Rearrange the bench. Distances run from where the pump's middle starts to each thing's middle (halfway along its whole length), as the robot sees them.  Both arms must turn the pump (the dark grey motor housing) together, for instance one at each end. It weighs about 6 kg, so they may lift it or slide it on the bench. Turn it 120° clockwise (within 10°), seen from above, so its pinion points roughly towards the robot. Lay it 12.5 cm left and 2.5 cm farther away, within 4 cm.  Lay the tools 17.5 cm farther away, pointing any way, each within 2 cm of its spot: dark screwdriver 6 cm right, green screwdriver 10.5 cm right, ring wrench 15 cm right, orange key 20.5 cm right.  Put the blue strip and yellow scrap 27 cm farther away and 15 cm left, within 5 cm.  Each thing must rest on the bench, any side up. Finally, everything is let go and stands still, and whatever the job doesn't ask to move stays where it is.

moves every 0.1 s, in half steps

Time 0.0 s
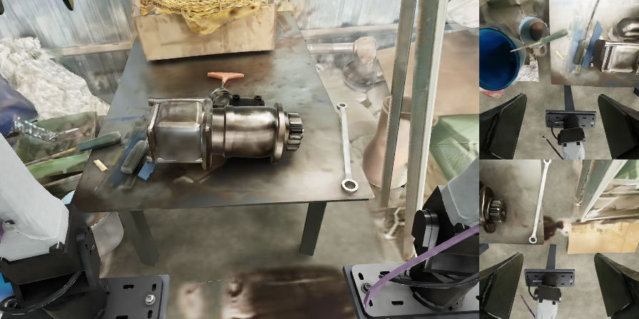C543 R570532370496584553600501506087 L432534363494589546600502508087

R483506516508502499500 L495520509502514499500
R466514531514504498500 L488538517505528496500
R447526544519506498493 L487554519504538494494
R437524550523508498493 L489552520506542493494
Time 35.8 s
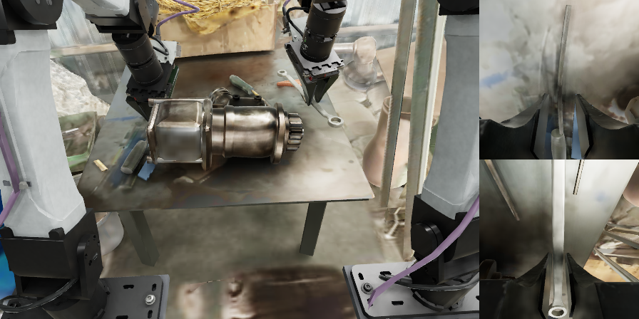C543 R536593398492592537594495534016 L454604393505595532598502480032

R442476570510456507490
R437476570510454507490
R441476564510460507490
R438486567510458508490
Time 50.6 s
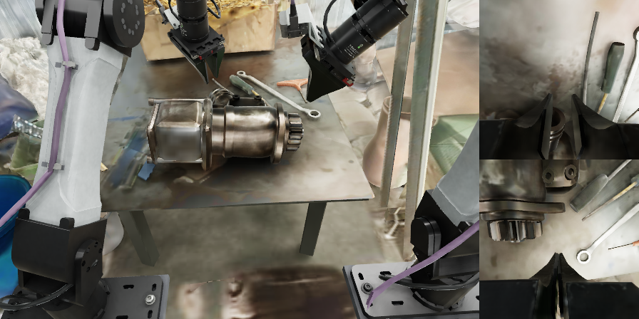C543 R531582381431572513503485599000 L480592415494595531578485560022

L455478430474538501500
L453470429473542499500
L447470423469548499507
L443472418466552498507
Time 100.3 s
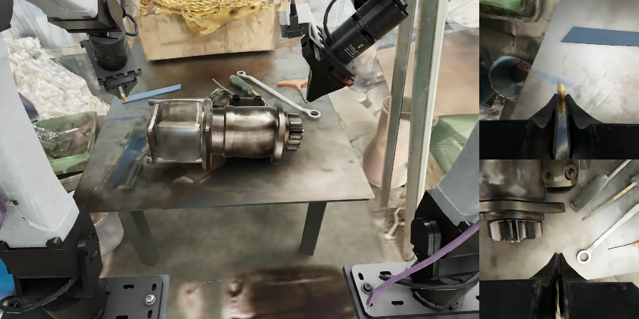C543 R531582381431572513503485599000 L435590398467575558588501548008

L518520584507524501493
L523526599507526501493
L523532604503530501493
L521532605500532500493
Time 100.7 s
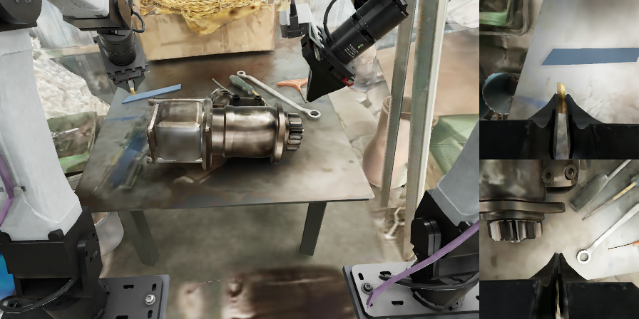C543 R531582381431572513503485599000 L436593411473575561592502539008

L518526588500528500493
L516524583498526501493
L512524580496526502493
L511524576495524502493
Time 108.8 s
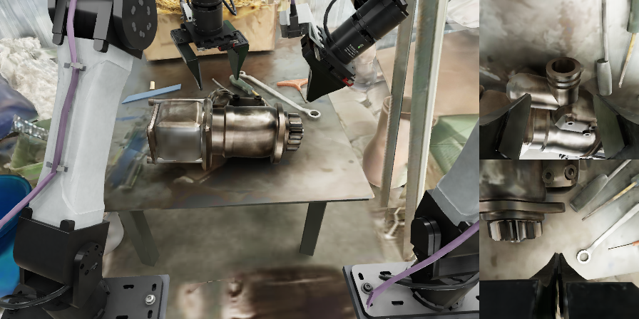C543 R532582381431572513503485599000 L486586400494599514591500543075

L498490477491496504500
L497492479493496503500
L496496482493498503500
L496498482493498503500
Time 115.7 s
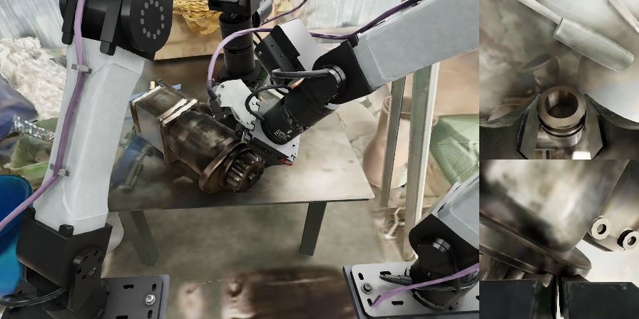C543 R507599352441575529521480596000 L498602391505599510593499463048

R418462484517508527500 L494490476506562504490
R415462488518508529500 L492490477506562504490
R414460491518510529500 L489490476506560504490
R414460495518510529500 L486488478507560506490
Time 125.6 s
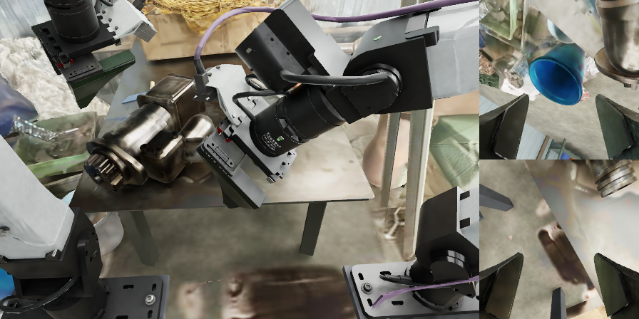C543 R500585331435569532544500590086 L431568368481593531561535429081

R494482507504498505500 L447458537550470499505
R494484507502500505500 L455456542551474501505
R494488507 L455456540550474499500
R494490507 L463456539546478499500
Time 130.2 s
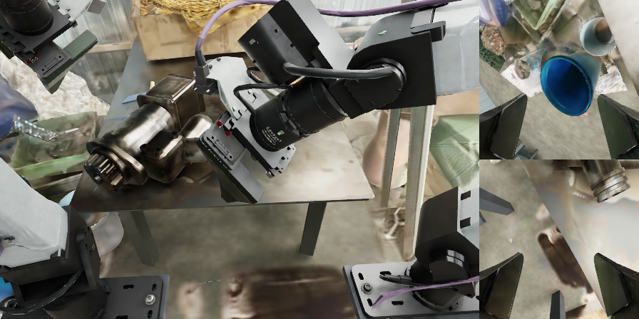C543 R499583332433567533544500590086 L415562372472581551575552458085

done
